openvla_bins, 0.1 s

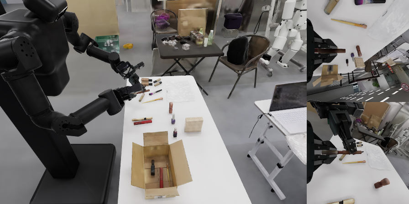R -130 -55 1186, 34 -2 94, 27 96 -8, 13. L -70 -82 1215, 65 76 -7, 18 -24 -96, 14. Camera 860, 0 -77 -64

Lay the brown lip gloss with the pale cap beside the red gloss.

128 127 128 115 132 123 0 129 127 128 142 124 131 0
